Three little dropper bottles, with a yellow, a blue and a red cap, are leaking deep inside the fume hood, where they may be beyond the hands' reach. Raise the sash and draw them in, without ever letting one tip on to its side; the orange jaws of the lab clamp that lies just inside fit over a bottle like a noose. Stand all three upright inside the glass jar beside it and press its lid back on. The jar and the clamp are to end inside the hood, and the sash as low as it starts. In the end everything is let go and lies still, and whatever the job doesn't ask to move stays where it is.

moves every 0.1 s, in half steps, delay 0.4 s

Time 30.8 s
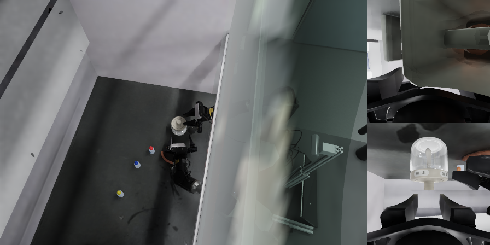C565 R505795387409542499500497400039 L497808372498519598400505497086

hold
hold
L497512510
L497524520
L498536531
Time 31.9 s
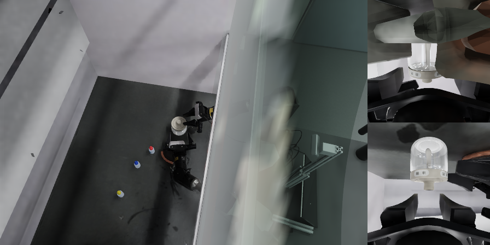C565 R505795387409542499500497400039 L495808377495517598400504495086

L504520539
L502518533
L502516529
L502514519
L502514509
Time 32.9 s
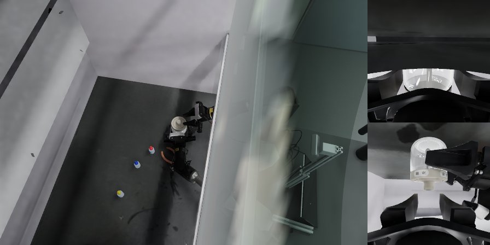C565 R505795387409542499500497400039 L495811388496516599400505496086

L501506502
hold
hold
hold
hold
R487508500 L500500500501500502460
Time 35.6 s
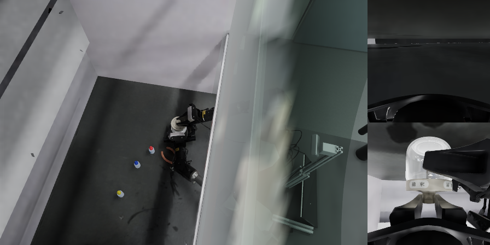C565 R497800387409541499500498400022 L495813389495517598400504495080

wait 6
R497490500501500504490 L502514499497500500490
R494480499499500508490 L502526499494500499490
R490458500500500513490 L500538497492498499490
R484434499500500520490 L499548496489498498490
R487412500499500518490 L498554494486498498490
R490390500500500517490 L498558494486498498490
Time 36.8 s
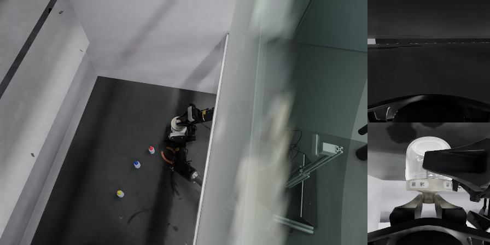C565 R497800387409541499500497400022 L495813389496517598400503495080

R490392500502500519490 L498556494486498498490
R490376500501500522490 L496552495488496497490
R490362500502498523490 L492546496489494498490
R490356500504498525490 L489544496489494498490
R490348500504498525490 L488532497492494499490
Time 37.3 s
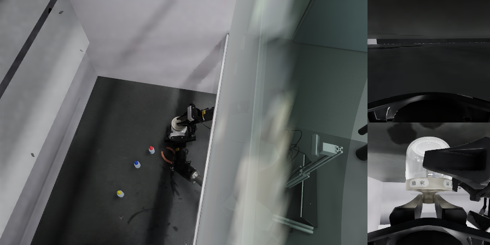C565 R497800387410544499499496400022 L496813389497517598400503496080

R487356500503500528490 L485538496492492499490
R493372500504500522490 L484516499496492498490
R501428502504500505490 L484504499499492498490
R503448500506498498490 L484498499502492499490
R502454499 L484498499502492499490
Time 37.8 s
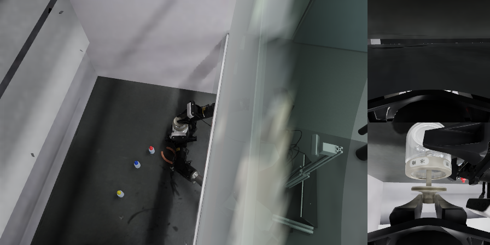C565 R497789387411545498499495400022 L497813389499517598400503498080

R500456500505498506490 L486500501500492500490
R497458500504498509490 L486500501499494498490
R497458500504498509490 L484500499499494498490
R496458501503498510490 L486500501499492498490
R496458501503500510490 L487500500499494498490
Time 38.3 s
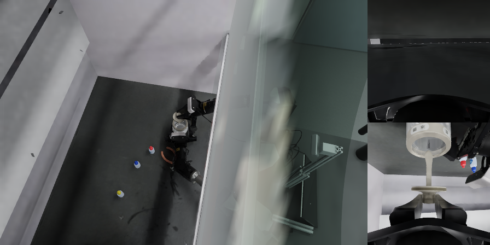C565 R497781387411545499499496400022 L497813389499517599400503498080

R496466501503500508490 L487500500500494500490
R498480501502500506490 L489500498
R500492500 L493500500
L496500501
hold
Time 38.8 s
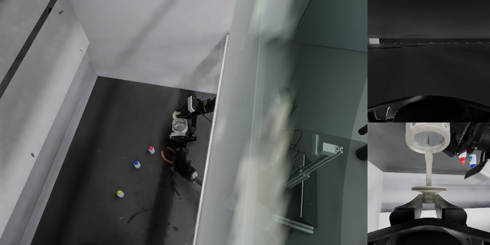C565 R497778387410543499499496400022 L497813389498517599400504497080

hold
hold
hold
hold
hold
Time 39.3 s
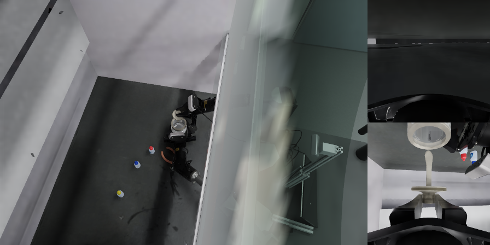C565 R497776387409542499499496400022 L495813389496517598400504495080

hold
hold
hold
hold
hold
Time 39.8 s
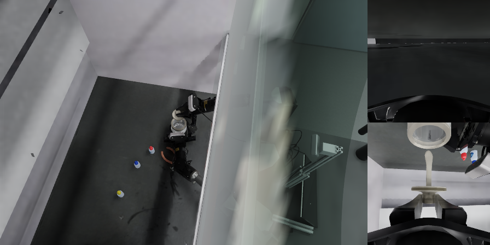C565 R497776387409541499500497400022 L495813389496517598400504495080

R501500514500504500490 L502500499500500500514
R501500532500506500490 L500500500500500500507
R504500565500514500490 L502500499499500498506
R506500588500520500490
R511500607498524501490 L502486489
R514498615500526500490 L502472479
R517498610500524500490 L504438459498500497500
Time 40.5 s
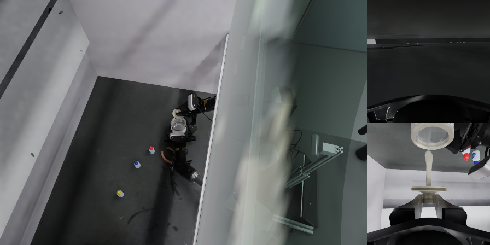C565 R497776390409541501498497400022 L495813389496517599400503495085

R519498598500522500490 L505408441
R516498578500516500490 L501392424503496498500
R514498565500514500490 L499390416506492498500
R510498547502510499490 L488420421510482497493
R508498534500508500490 L477448430513474498493
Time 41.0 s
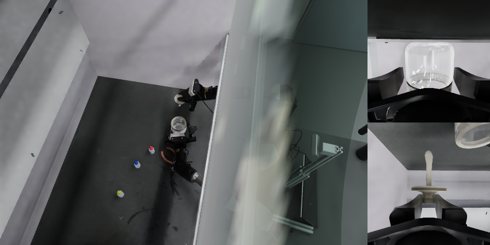C565 R499776411410541516481496402022 L495809385495519598400505494085

R503498520 L467478442512466499489
R501498512 L459496448509460498493
R499498506 L454506452506456501489
R499498506 L454510455504454502492
R498500504 L456512458500456503488
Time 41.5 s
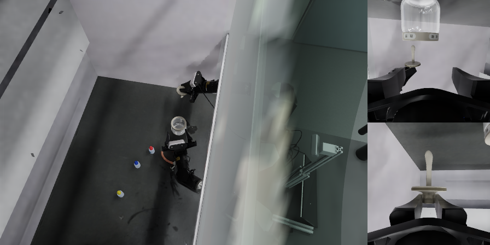C565 R501776421412541523473497404022 L492790370483513598402507482078

R500498503 L461514462495458504492
L462512466491460502488
L460512467488462501491
L457510472490468500489
L456510478490474500492
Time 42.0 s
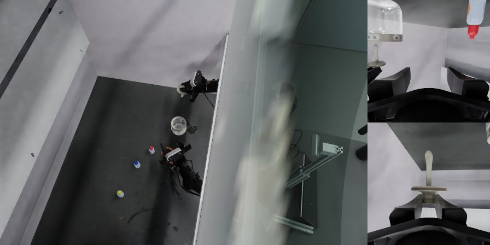C565 R502776422412541524472497404022 L481792359450513585415508448060

L456504498494484505494
L455506516494492509500
L463506528497500512500
L473502530498502514500
L485492524499504516500
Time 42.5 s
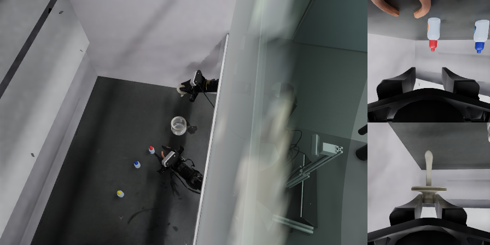C565 R502775422412541524472497404022 L471798350429525566434509425043

L494482519499506518500
L498476517499506518500
L500474517499506518500
L500476517499506518500
L502478516499506518500
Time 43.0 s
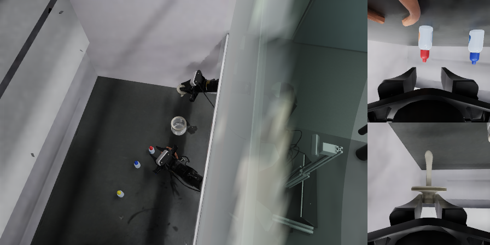C565 R502776422412541524472497404022 L464803352427529562438510422042

L501478514500506517500
L500478510501504514500
L499484506502502509500
L500490503
hold
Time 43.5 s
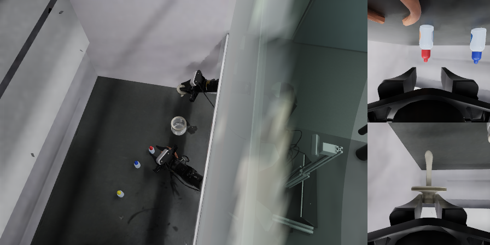C565 R502776422412541524472497404022 L464802353427528562437507423042

hold
hold
hold
L490510507
L484518515
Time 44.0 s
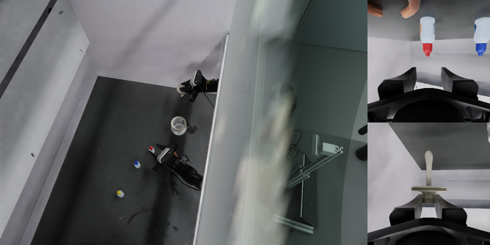C565 R502776422412541524472497404022 L464800354426524563436504424042

L485518514
L487522512500502500495
L488518511502500499495
L488516511
L487510510
L490506507
L490506507
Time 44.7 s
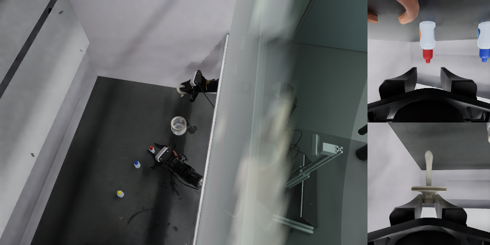C565 R502776422412541524472497404022 L462803357427523564435504424039

L490506507
L492508509
L495506504499500496495
L498504501498500497495
L500502500499500496495
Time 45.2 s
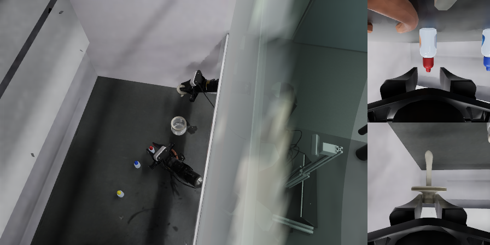C565 R502776422412541524472497404022 L459806359426522564435504424038

L500500497499500496495
L502500499498500497495
L500502497499500496495
L500498497500500497495
L500496497502500499495
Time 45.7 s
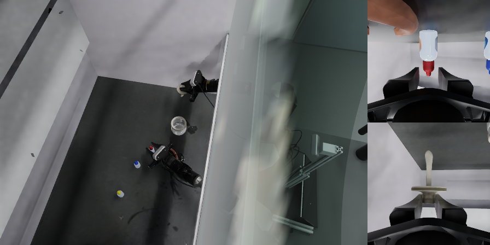C565 R502776422412541524472497404022 L458807360426522564435504424031

L500494497500500500495
L498496497500500500495
L498496497500500500495
L499494498501500502495
L499494498501500502495
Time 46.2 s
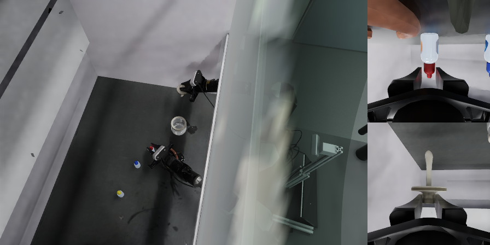C565 R502776422412541524472497404022 L459808360427524564435505424023

L499494498501498502495
L499494498501498502495
L500496500501500502495
L500496500501500502495
L500498500500500500495
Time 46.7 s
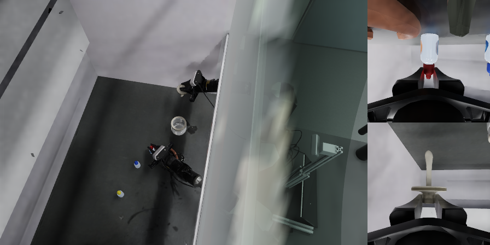C565 R502776422412541524472497404022 L459808360427524564435504424014

L500498500500500500495
L500500500500500500507
hold
hold
hold
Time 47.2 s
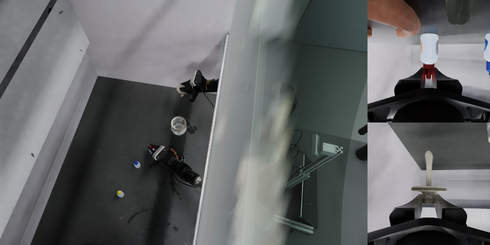C565 R502776422412541524472497404022 L459807360427524564435505424011

L503484498
L505468496
L510438493
L513418488
L524406499499502498500
L533402510499504498500
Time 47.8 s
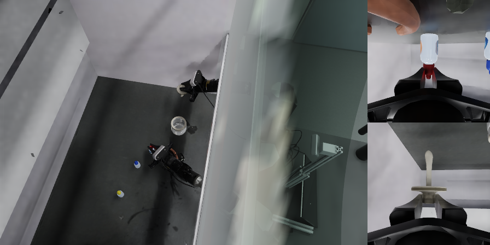C565 R502776422412541524472497404022 L459806360427523564435505424011

L553420540499510498500
L573440567498516497500
L589466591498522497500
L594482602498524497500
L593490603496522498500
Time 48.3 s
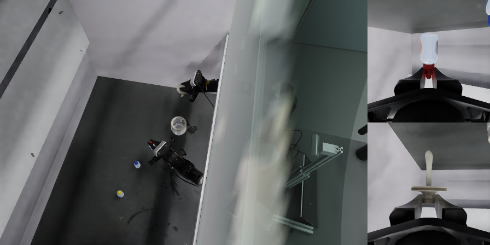C565 R502776422412541524472497404022 L462787359427522565434504425011

L587496602496522495500
L578510594495520494500
L570522583494518495500
L554536565495514496500
L541546552495510496500
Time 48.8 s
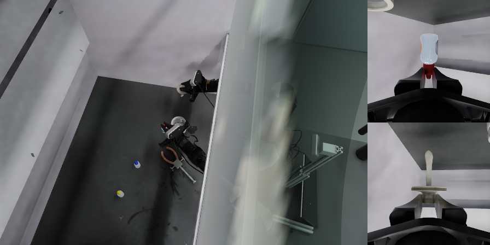C565 R502776422412541524472497404022 L479775377437520575424504435011

L525548534496506495500
L515544524
L508530514
L504522509
L503520508
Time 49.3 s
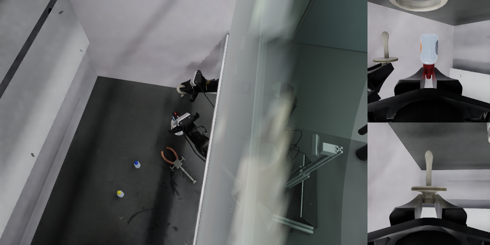C565 R502776422412541524472497404022 L491778391445522581418504443011

L503520508
L503518508
L503518508
L505516506
L504510505
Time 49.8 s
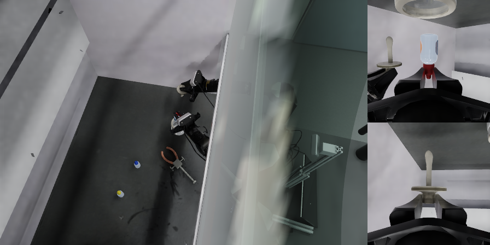C565 R502776422412541524472497404022 L492780392446522581417504444011

L501504502
hold
hold
hold
L500510500
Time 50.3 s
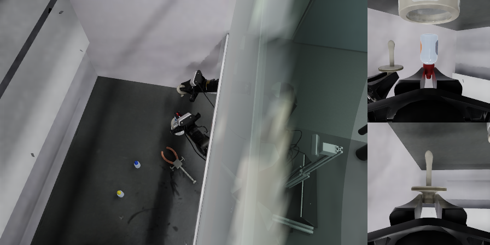C565 R502776422412541524472497404022 L493782393447524581417505444011

L501520502
L500530503
L501534504
L500542507
L499548508
L499552508
L499552506
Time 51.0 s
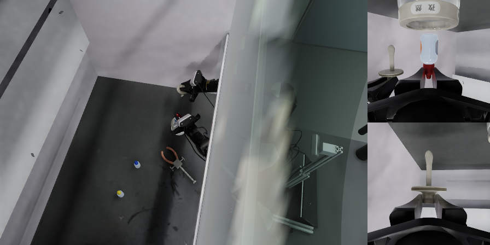C565 R502776422412541524472497404022 L493786393446524581417504444011

L500544503
L501534502
L501516502
hold
hold
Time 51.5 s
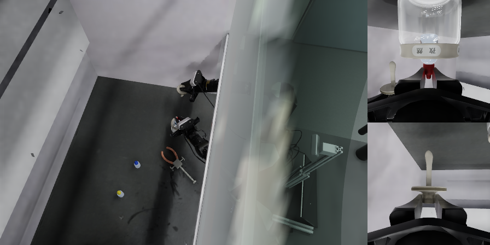C565 R502776422412541524472497404022 L493797394447524581417504444011

L501496502
hold
L501496502
L501496502
hold
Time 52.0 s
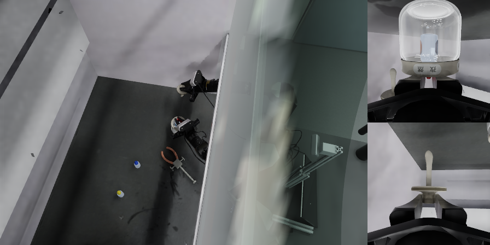C565 R502776422412541524472497404022 L493800394447524581417504444011

hold
hold
hold
hold
hold
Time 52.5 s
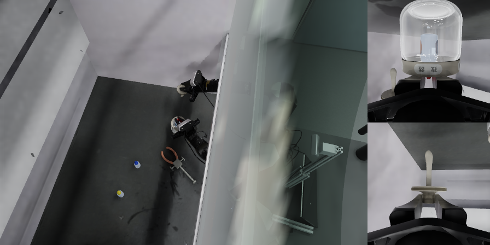C565 R502776422412541524472497404022 L493800394447524581417504444011

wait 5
L500502503
L500500503500500500514
hold
L500502500499500498496
L502504499499500498495
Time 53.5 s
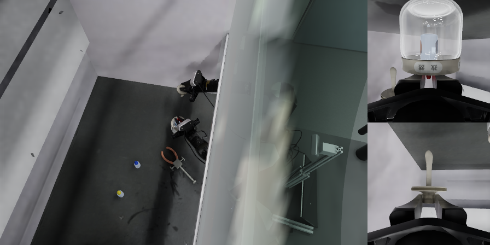C565 R502776422412541524472497404022 L493800394447523581417504444011

L502504499497500500495
L500504500
hold
hold
hold
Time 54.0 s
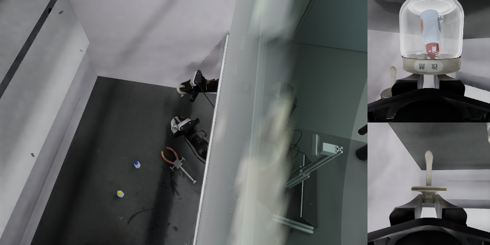C565 R502776422412541524472497404022 L493799395446523581417505444017

hold
L500500500500500500505
L500500500500500500505
hold
hold
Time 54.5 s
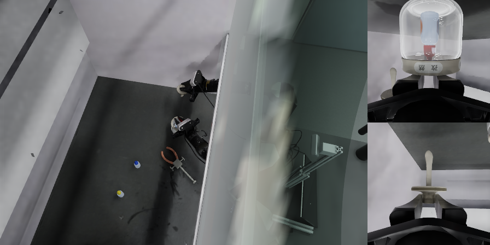C565 R502776422412541524472497404022 L493800395447524581417504444015

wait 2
L502484499
L502466499
L488456477501496502500
L472446453503492500500
L449458418503486500506
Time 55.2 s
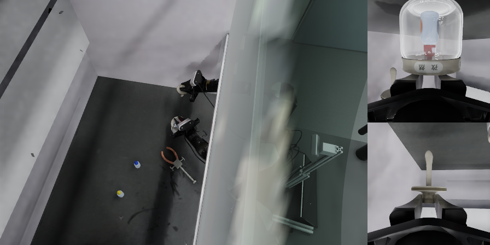C565 R502776422412541524472497404022 L493800395447524581417504444019

L428478391501480502506
L415498377501476502506
L413504375504476502500
L417502377504476502506
L421502379504476502505
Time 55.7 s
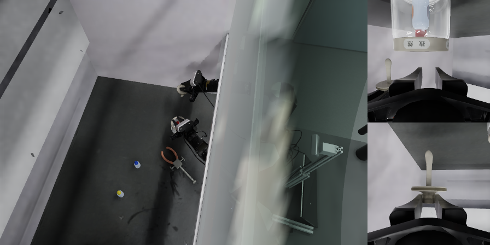C565 R502776422412541524472497404022 L490794388444525579419504442023

L423500378502476503506
L423502378502476503500
L421506379502476503505
L424508382502476503500
L427510397502480503500
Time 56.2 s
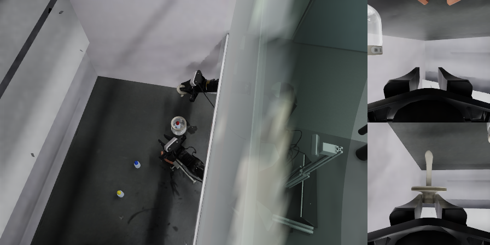C565 R502776422412541524472497404022 L473796364432526568430504429032

L430512410502482503500
L438514447502488503500
L442524476501492502500
L455526496
L468526507
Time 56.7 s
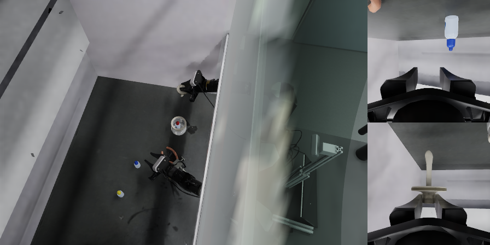C565 R502776422412541524472497404022 L458797341421525556443505418037

L480520503
L489514498
L494510495
L495508494
L495508494
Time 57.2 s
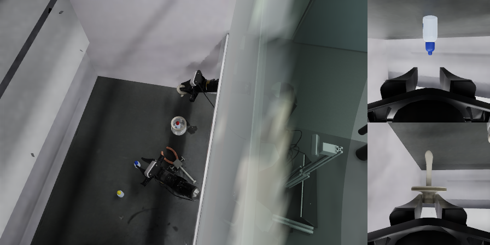C565 R502776422412541524472497404022 L448799337418523553447505416037

L495508494
L496506495
L498504497
hold
hold
hold
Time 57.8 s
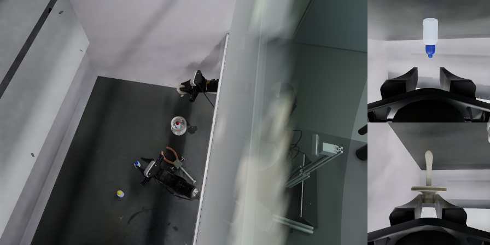C565 R502776422412541524472497404022 L448801337419523553446505416037

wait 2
L490508507
L481516512
L484514509
L484516509
L484510509
L484508509
L488508507
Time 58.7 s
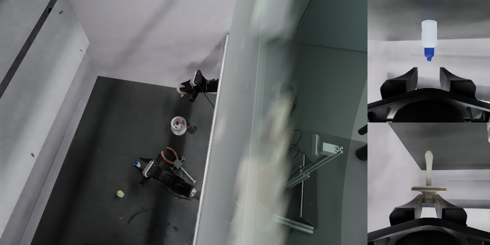C565 R502776422412541524472497404022 L446802338418523553447505416037

L490504507
L490502507
L490502507
L492502506
L495500504500500503495
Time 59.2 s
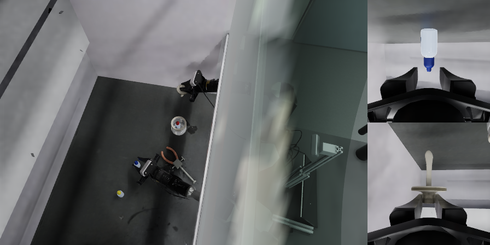C565 R502776422412541524472497404022 L443806340419524553447505416037

L498496501500500503495
L498490501500500503495
L500486500501500502495
L500486500501500502495
L500488500501500502495
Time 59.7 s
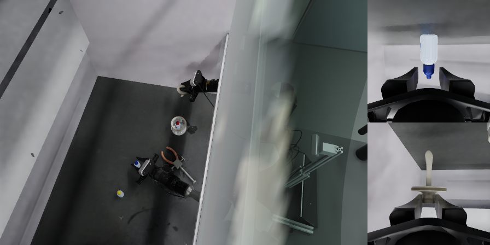C565 R502776422412541524472497404022 L441808341419524553447504416034

L500488500501500502495
L500488500501500502495
L500490500501500502495
L500492500501500502495
L500492500501500502495
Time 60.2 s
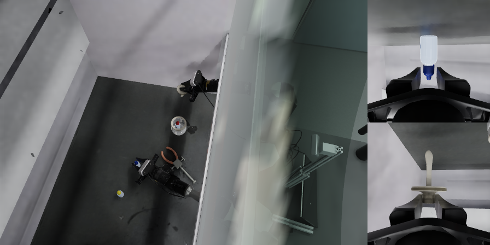C565 R502776422412541524472497404022 L441808341419524553447504416026

L500492500501500502495
L500494500500500500495
L500494500500500500495
L500494500500500500495
L501498502500500500507
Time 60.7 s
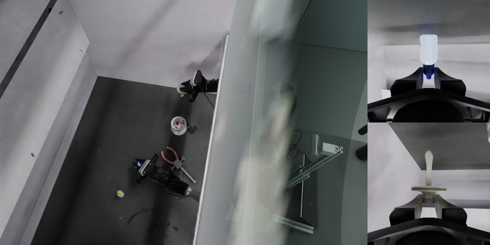C565 R502776422412541524472497404022 L441808341419524553447504416018

hold
hold
hold
L504484499
L508468497
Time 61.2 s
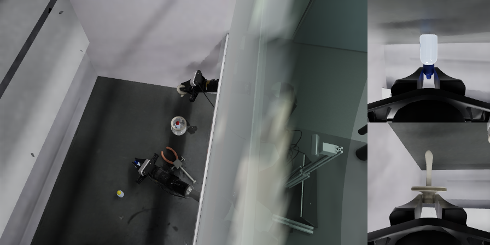C565 R502776422412541524472497404022 L441807341418523553447504416018

L518436494
L526414495
L550416520500506500500
L569430545499512498500
L590460580498520497500
L600482600496524495500
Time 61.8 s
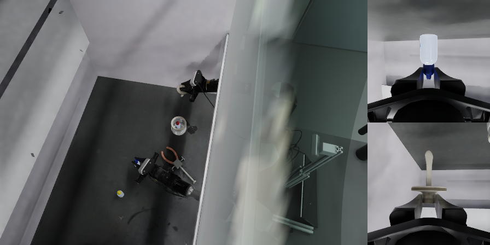C565 R502776422412541524472497404022 L442799340418523553447504415018

L604496605496524495500
L603500603496524495500
L601498601495524496500
L600494600496524498500
L599490601498524497500
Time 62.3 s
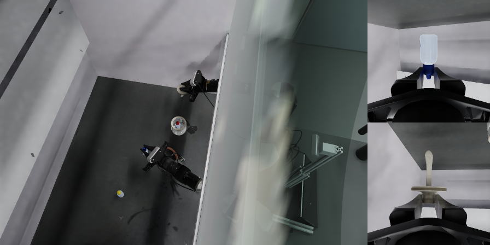C565 R502776422412541524472497404022 L456783351423521561439504421018

L597484599499522498500
L589490591499520498500
L581504584496518498500
L561532567496514498500
L547552555495512496500
